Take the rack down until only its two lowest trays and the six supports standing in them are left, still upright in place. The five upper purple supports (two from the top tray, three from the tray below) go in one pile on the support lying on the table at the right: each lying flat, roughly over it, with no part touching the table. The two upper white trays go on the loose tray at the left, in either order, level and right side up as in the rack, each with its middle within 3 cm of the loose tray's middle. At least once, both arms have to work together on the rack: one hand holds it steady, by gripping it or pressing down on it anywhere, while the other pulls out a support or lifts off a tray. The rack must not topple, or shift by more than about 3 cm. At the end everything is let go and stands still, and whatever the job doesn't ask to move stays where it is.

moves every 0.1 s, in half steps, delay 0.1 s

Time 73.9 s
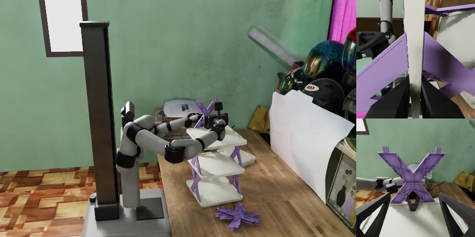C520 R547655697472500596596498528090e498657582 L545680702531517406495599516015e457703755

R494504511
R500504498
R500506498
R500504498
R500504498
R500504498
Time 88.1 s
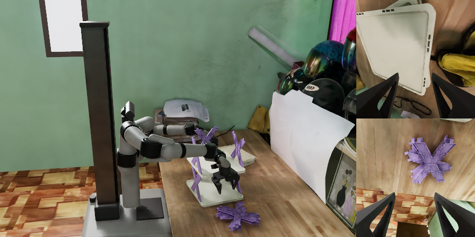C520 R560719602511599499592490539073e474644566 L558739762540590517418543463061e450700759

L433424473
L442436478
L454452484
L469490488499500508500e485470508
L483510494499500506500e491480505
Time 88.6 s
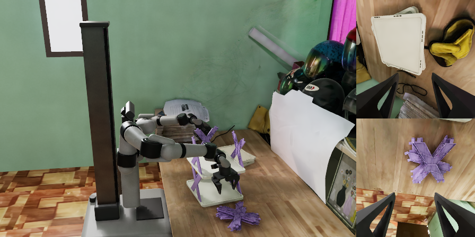C520 R560719602511599499592490539073e474644566 L547719758540590518418543463061e442691763

L492510499
L494510497
L495508495
L494506497
L495506495
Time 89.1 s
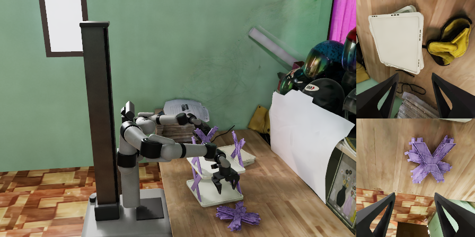C520 R560719602511599499592490539073e474644566 L546720757538591518417542463061e442689764

L496504497
hold
hold
hold
hold
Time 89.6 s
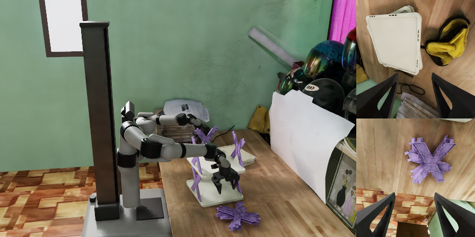C520 R560719602511599499592490539073e474644566 L546721757538591517417541463061e441689764

hold
hold
hold
hold
hold
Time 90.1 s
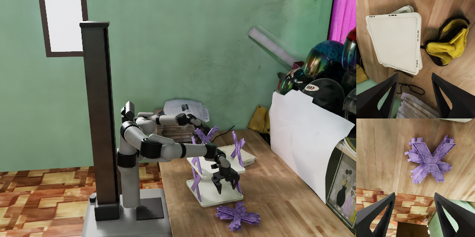C520 R560719602511599499592490539073e474644566 L545721757538591517417541463061e441689764

hold
hold
hold
hold
hold
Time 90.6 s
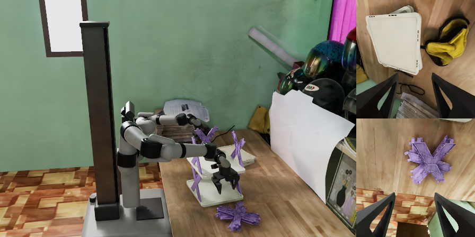C520 R560719602511599499592490539073e474644566 L545721757538591517417541463061e441689764

done
